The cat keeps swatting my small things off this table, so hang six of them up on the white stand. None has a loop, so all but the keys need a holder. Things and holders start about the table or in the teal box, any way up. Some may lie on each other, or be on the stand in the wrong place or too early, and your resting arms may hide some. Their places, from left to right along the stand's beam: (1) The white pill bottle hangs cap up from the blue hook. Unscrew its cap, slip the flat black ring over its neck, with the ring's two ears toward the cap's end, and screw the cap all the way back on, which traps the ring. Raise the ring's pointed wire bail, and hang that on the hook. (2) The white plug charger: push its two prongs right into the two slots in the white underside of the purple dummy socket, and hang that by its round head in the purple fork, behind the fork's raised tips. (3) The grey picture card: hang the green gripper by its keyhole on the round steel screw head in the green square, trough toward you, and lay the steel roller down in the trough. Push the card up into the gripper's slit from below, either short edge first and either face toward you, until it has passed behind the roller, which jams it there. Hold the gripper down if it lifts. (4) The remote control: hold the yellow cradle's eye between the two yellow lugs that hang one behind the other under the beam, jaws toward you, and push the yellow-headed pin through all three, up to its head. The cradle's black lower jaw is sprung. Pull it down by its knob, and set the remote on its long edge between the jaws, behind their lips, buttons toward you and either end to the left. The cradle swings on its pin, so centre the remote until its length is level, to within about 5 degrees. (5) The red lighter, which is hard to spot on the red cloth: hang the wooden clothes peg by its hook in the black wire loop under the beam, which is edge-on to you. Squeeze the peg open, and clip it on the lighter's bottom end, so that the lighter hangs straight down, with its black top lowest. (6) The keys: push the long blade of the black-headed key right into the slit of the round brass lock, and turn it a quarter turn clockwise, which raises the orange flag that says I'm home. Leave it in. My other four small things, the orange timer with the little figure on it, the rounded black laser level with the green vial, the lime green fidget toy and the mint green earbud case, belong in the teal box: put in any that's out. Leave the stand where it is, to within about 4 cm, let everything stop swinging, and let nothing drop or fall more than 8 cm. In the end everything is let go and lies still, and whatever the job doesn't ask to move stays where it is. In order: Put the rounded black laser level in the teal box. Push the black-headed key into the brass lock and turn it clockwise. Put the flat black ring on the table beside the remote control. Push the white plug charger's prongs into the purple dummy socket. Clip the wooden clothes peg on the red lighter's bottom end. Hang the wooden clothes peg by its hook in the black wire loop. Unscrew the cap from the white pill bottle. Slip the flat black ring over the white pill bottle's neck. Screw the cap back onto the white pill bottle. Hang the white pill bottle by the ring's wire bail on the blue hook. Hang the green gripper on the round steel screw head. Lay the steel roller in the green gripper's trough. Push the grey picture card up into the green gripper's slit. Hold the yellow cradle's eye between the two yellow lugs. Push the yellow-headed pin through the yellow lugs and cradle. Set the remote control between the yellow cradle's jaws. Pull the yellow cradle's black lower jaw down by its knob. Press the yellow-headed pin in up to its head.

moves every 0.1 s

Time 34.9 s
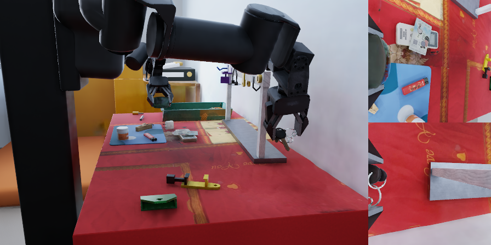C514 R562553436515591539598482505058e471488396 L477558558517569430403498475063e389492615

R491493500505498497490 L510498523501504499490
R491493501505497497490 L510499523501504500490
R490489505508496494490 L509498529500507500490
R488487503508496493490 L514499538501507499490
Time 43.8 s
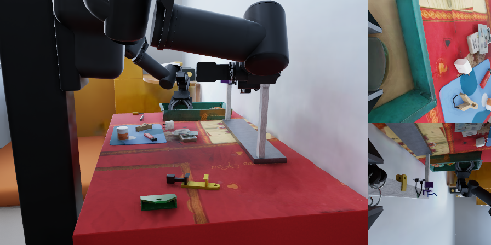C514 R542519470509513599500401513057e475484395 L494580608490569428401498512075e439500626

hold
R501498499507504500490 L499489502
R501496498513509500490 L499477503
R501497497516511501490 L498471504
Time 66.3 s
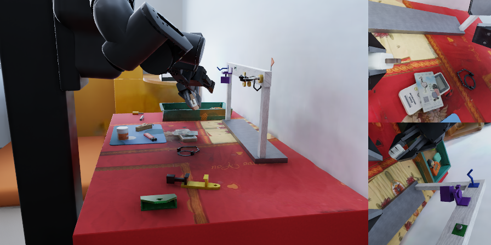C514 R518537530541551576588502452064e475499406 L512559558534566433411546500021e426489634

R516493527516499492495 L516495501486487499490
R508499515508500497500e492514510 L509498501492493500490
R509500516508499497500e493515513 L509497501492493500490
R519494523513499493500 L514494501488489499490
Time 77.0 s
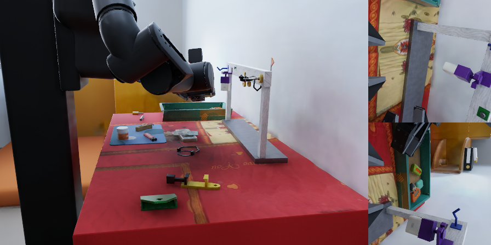C514 R516546541516535592599489487052e475505413 L503550563583553484501469405045e388492615

R481509488492493500500 L484504498497495509505
R481507489492493499500 L485505499497495509500
R476511486488491499500 L481508500496493513500
R481507489492493499500 L485504499497495509500
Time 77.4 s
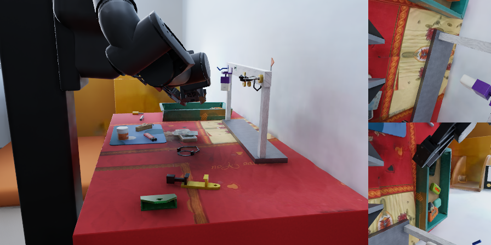C514 R507551535506548588599488500052e476501408 L496553563575565488514466407048e386490614

R482506489492492499500 L486504499497495509500
R476512485489490499500 L482508499496493513500
R483507490492493499500 L487504499497495509500
R481508490492493499496 L487504499497494509506
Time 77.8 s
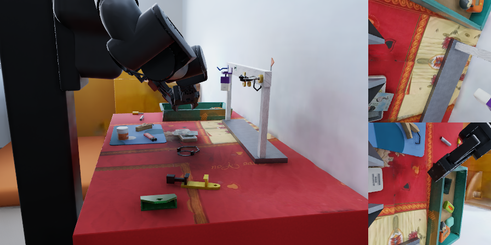C514 R498556530497560580598488513051e478498406 L490555563565575490527465411049e384490613

R476511486489491499500 L483507500496492512506
R480508489492493500500 L488504499497495509500
R481507490492492499500 L488505500497495509500
R476512485488490499500 L485506500496493512500
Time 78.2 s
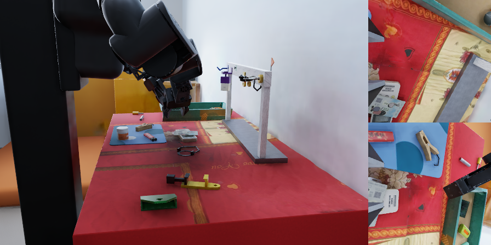C514 R489561524488572569596491526048e479497406 L483558562553585492541466416053e383490611

R481507490492493500500 L490504500497495509500
R481507491492493500500 L492504500497495508500
R476512486489490499500 L487506500496493512500e498508490
R480507491493492499500 L491505500497494509500e498507491
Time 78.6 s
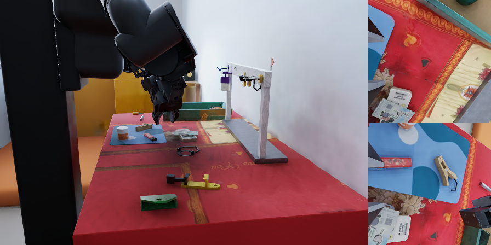C514 R480566518481581556592495538048e481497407 L478560562540591491553469421053e383493608

R480508490492492500500e502505506 L492505502498494508506
R477512487489491500500e504507510 L488508501497493512506
R479508492492493500500 L491506501497494509500
R491502498497496500500 L492506501497494510500
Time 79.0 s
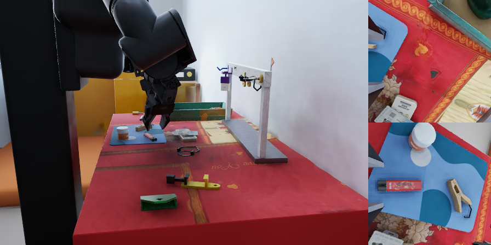C514 R473570513476587543588501547048e483499410 L473562562527596490564475427059e384495607

R499499501 L487509501496492514500
R501498502 L489509501495491515500
R500499501 L488509501495491515500
R501499501 L495505501498494508500
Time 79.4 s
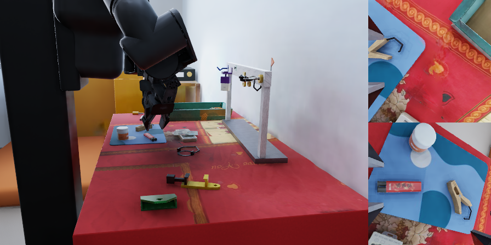C514 R472570513476587543588501548048e483499410 L468565562508599486576485437059e387499605

R501499502 L496505501498495507500
R501499502 L493506500496494510500e511503509
R501499501 L494506501497494509500e513501514
R501499501 L496504501499498505500
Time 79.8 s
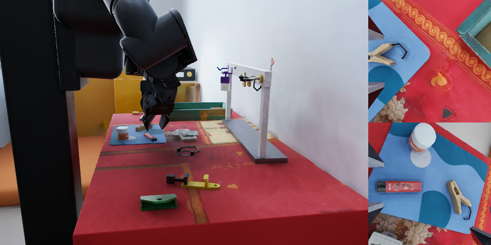C514 R472570513476587543588501548048e483499410 L466567563498598482582491443059e390500608

R501499501 L496504499499498505506
R501499501 L495505500499497506506
R501499501 L495505499498496507500e513497517
R500499501 L494504500497496507500e516494522
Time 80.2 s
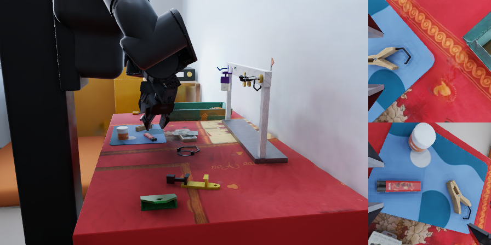C514 R473570513476587543588500548048e483499410 L464568562491597479585497447064e392500610

L495504501499498506500
L497503500500498503500
L500502499e504498505
Le504497506
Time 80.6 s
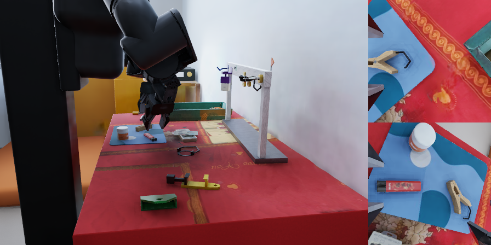C514 R473570513476587543588501548048e483499411 L463569563487597478586501449064e395500613

hold
hold
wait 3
R498508505 L499510497
R496515509 L498517495
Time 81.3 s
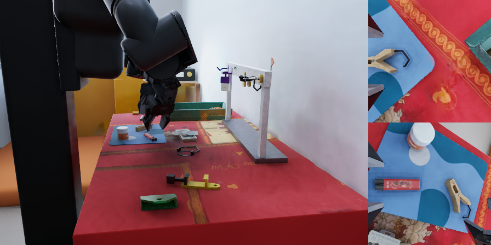C514 R473571515476587543588500548048e483500412 L463571562487597478586500449064e396500614

R494515507 L496516496e508499507
R494513504 L497513497e510497511
R495512504 L497512498
R495511504 L497511498
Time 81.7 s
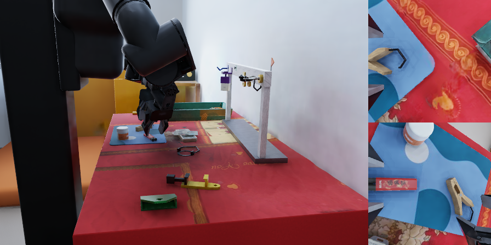C514 R471576517476587543588500548048e483502415 L462576561487597478586500449064e399500616

R496509503 L498510498
R497507502 L499508499e508498508
R497506502 L499506499e510497510
R496506502 L499506500
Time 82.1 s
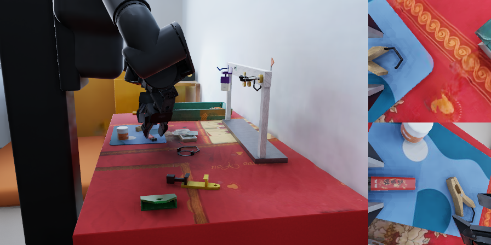C514 R471579519476587543588500548048e483504416 L462579560487597478586500449064e401500617

R496507502 L498507499
R496507502 L499507499
R497504501500500500460 L499504499500500500460e505499504
R497502500500500500460 L499502499499500500460e505498505
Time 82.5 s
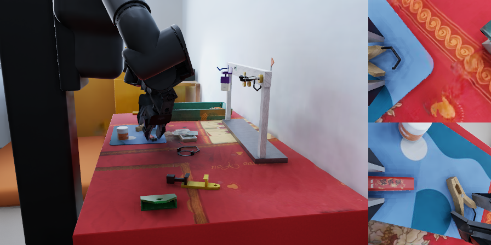C514 R470580519476587543588500548029e482505417 L461581559487597478586500450044e402500618

R498501499500500500464 L500500501500501500461
R498501499500500500479 L500500501500500500479
R498501499500500500479 L500500501500500500489
R498501499500499500479 L500500500500500500494
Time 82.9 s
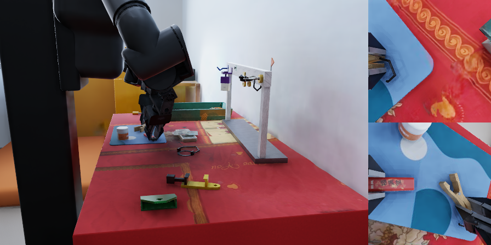C514 R470580519477587544588499548022e482505417 L461581559487597477586500449019e402499618

R498501499 L500501500500500500495
R499501499 L500501501500500500495
L500500501500500500505
L499500501
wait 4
L501486501
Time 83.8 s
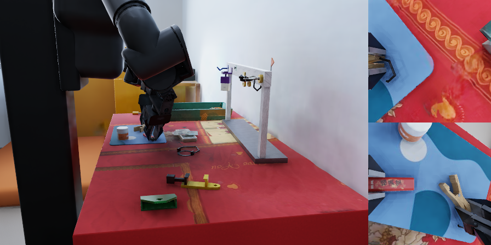C514 R470580519476587544587499549022e482505417 L461580560487597477586500449019e402499619

L502471501
L502477501
L507478499501502495500
L512472497503504491500e508488514
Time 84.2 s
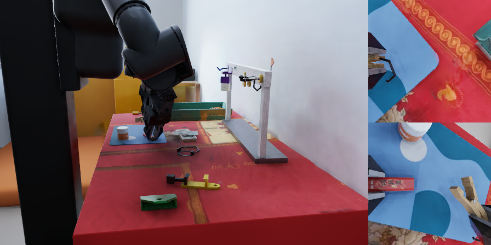C514 R470580519476587544587499549022e482505417 L463571560489597479586498448019e402496621

L510475496502504492500e510489515
R501484498 L513480494501506489500
R502468496500501500490 L518480493502507484500
R510462503509504501490 L519478492503507483500
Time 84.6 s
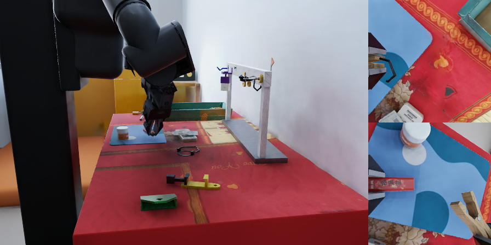C514 R471573518476586545588499547022e482502414 L471560558510598483578482441019e404493625

R516467506515507502490 L518478491502507484500
R519479503516510503490 L519478491502508484500
R518485505518510503490 L519478491503508484500
R519491503517510503490 L519478491503508483500
